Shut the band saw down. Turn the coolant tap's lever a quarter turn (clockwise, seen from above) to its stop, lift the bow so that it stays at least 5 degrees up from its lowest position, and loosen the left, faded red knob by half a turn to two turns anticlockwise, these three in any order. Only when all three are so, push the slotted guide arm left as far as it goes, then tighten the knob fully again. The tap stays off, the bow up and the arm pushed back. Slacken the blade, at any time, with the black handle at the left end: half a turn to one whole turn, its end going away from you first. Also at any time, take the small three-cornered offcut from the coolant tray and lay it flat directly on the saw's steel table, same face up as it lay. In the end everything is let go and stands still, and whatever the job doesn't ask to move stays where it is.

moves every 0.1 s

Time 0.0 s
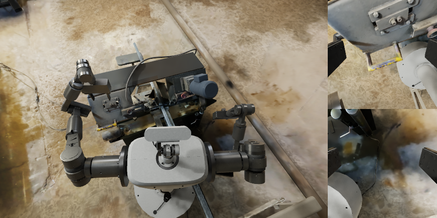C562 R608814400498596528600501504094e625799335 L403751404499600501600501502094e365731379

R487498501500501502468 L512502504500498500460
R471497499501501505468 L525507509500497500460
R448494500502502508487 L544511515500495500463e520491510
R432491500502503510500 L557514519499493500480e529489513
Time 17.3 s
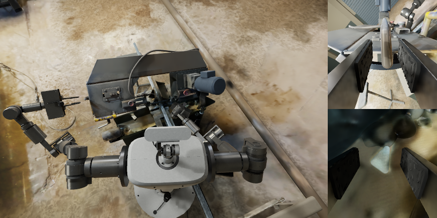C562 R553857451538568563585500448048e577793347 L373740397592522534510569428028e340772327

R500502500
R500502500
R500500500
hold
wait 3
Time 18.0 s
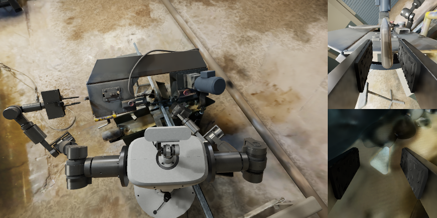C562 R553857452539568563585500448048e577793347 L373740397592522534510569428028e340772327

R500500500500500500460 L502500501
R500501500500500500460 L505501501
R499500500500500500472 L507502501
R500500500500500500480 L509503502500500501500
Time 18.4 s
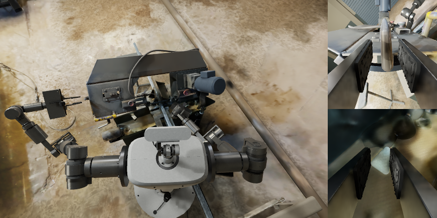C562 R553857452539568563585500448021e577793347 L375740397591522534510569428028e341773328

R499496498500500500480 L510503502
R498492497500500500480 L509503502
R498490496 L509503502
R498487495e506501502 L510502502
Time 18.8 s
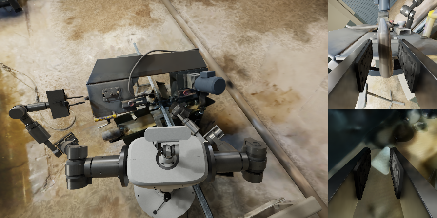C562 R552854450539568563585500448021e577794346 L379742398591522534510569428028e343775328

R498489495e506500503 L507502502
R499492497 L505502501
R499496499 L503501501
hold
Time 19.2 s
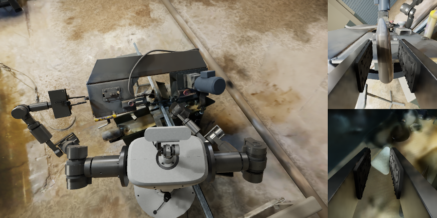C562 R551851449538568563585500447021e580794346 L381742399591522534510569428028e344776328

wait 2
R500494495500496500490 L499498502491498497500
R499489489500492500490 L499496505481495494500
R498481478500486500490 L498495509467492490500
R497473469500480500490 L497494512455490486500
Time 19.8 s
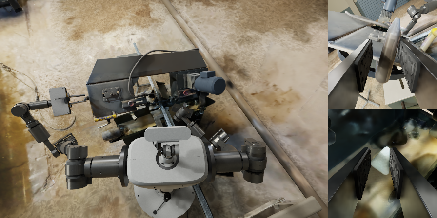C562 R550843443527567569593500463021e588799341 L381741401591523533525533409028e340773327

R489468470500479500490 L496496514453489484500
R483468473499479500490 L495499515452488484500e489489500
R473467482500482500490 L494502514452488485500e490490500
R466467489500485501490 L494505514453488485500
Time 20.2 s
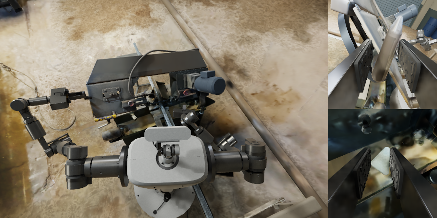C562 R542830432507568573600499491021e599802337 L379740407592522533539458418028e335768326

R463469493500485500490 L494508512453488485500
R460470494500486500490 L494511510452488485500
R459474493500486501490 L494513507452489485500
R456476491501484501490 L494515505452489485500
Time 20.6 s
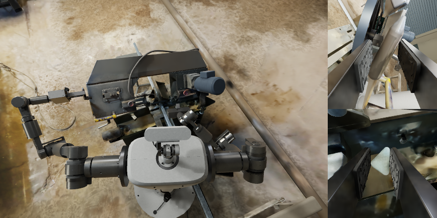C562 R525819428491568572599499513021e596800342 L376744411592521533530407477028e329764322

R455481488501483500490 L495515502452489485500e493496490
R454485486500483500490 L497515499451488484500e494498489
R454488485500483500490 L498515494452489484500
R453489485500482500490 L499515491452489485495
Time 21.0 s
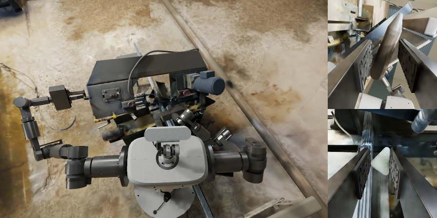C562 R503812420470568567591499542021e592797346 L374750413591522536504410543028e327762319

R500500500500500500490 L500500500500500500500
R500500500500500500490 L500500500500500500500
R490500496500495499490 L502496502484496494500
R492497498 L500496501495499498500
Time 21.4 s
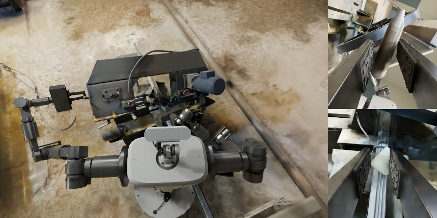C562 R502813420470569566591499542021e591796347 L375750413591522535505410544026e326761317

hold
hold
hold
hold
R495500498500499500490 L500506500490499497505
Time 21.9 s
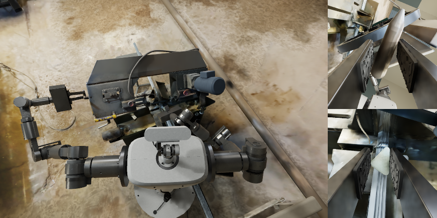C562 R502813420470569566590499543021e591796347 L375750413591522535504412546027e325761317

R490501496500497500490 L500513500480497493505
R480502494500494501490 L500514497472494491500
R472502491500491501490 L500513494466493489500
R475507491500492500490 L500511491464492489500
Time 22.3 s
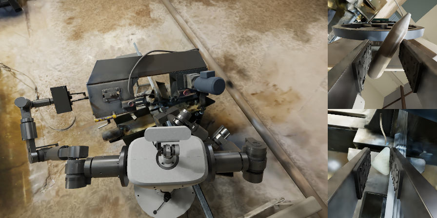C562 R494814417464568563586499551021e590796348 L375753412591520535484440578031e323758314

R480511494500494500490 L501509489464492489500
R486515496500495501490 L502506488465493489500e492494485
R490519496500496501490 L503506488465493489500e492492485
R494518497 L503503490474494492500
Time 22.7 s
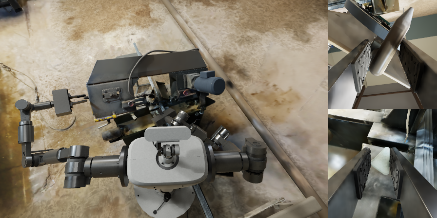C562 R488820415458568561582500557021e590797346 L375755409591521536466489593032e319755307

R497513499500498500490 L502502492482497495500
R498508499 L494500493491499497500
R499507499 L487498493
R499506499 L477496490
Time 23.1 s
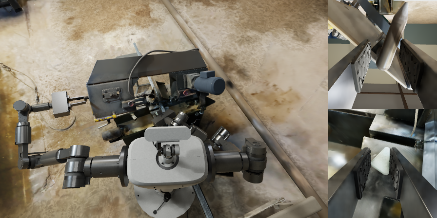C562 R487823415457568560581500558021e591798345 L372755405592521534465502594032e317752305

R500505500 L470494489
R500505500 L477495492
R500505500 L487497495
R501503500 L493500497
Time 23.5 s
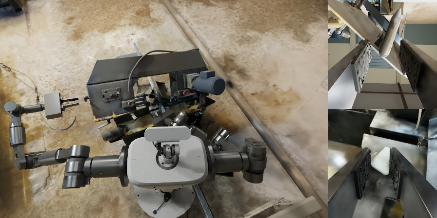C562 R487825415457567560581500558021e591798345 L364753402592521534465503594032e316749303

L498501499
hold
hold
R500501500500500499517
R500500500500500499517
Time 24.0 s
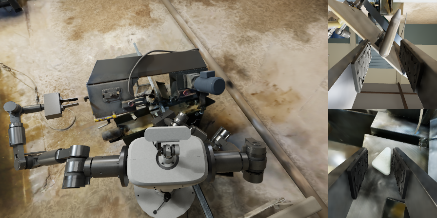C562 R486825414457567560581500559033e591798345 L364753402592521534465503594032e316749303

R500500500500500500509
R500500500500500500500
R500500500
hold
hold
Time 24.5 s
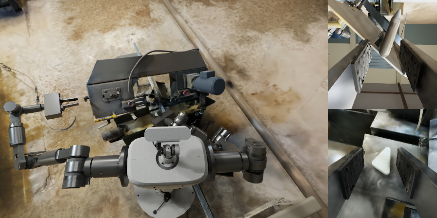C562 R487825414457567560581500559038e592798346 L364753402592521534465503594032e316749303

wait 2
R502489497
R504478495
R504469494504494496500
R504463493509488493500
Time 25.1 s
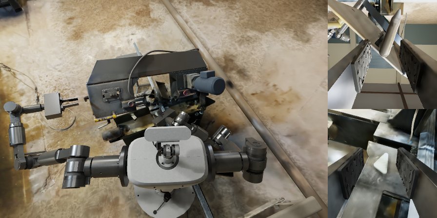C562 R488815412456566560577494563038e593796349 L364753402592521534465503594032e316749303

R503467496514483490500
R502472498517479487500
R502474500518478487500
R501475500518478487500e522487519
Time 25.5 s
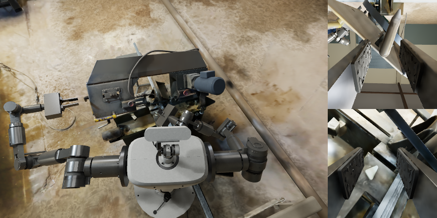C562 R489803411448559561550463578038e601789360 L364753402592521534465503594032e316749303

R500475501518478487500e519487516
R498475501517478488500
R497474505518478488500
R496473508518478487500e514481518
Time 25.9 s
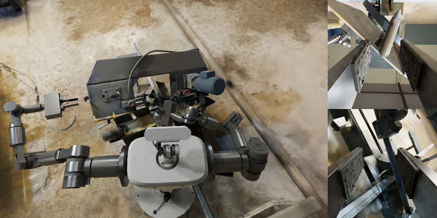C562 R488792412438553557514435575038e609780370 L364753402592521534465503594032e316749303

R494473510518478487500e508484515
R491473511517479488500
R488477514515481489500
R486480516514482490500e499479516
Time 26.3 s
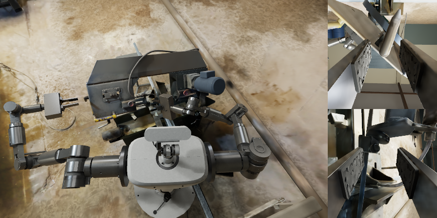C562 R483781418429551549476418551038e611770379 L364753402592521534465503594032e316749303

R486492514508491495500e488503499
R486503511
R491504504
R498501501e496506496
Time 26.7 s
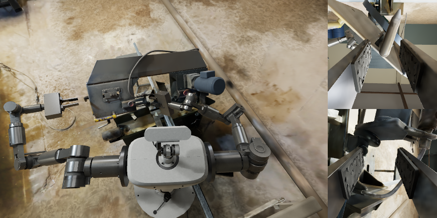C562 R479781421429551548475417550038e609770379 L364753402592521534465503594032e316749303

Re497505496
hold
hold
hold
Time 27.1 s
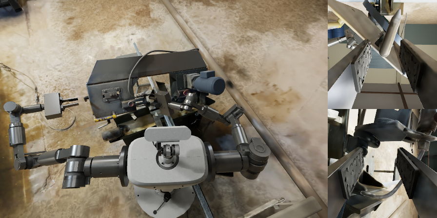C562 R479781420428551548475417550038e608771378 L364753402592521534465503594032e316749303

R496499501500499500463
R493499502500499500463
R491499502500500500483e482514489
R491498502e478519485
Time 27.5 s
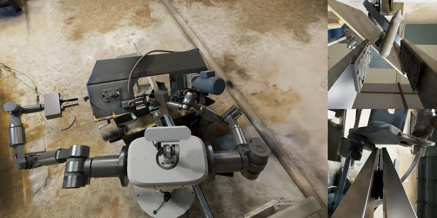C562 R476781421428551548475417550000e604773376 L364753402592521534465503594032e316749303

R491498501
R491500501
R491498500e483510491
R491498498e480513487
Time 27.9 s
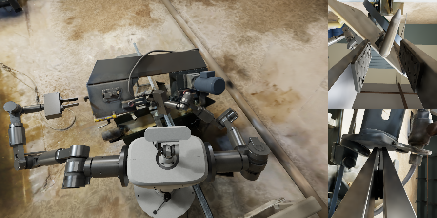C562 R473780422429550549475417549000e598777373 L364753402592521534465503594032e316749303

R491498496
R491498496
R491498496
R490498496e483508489
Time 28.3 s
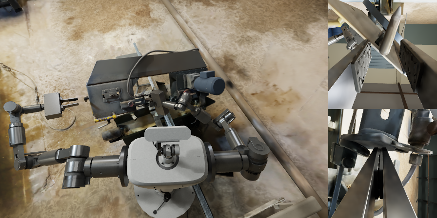C562 R470780422429551549475417550000e593778371 L364753402592521534465503594032e316749303

R490498496e481510487
R490498496
R491498496
R491498495
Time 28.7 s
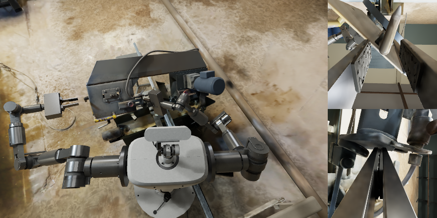C562 R467779421430551549475417550000e588780368 L364753402592521534465503594032e316749303

R490498496e485504493
R490498496e484504492
R490497495
R490498496
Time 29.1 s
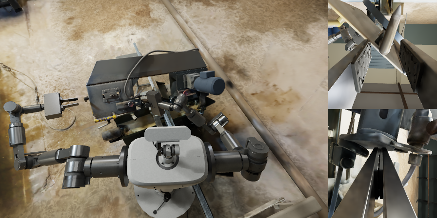C562 R463778419430551549475417550000e583781366 L364753402592521534465503594032e316749303

R491498496
R493498497
R494498497
R495498497e492502495
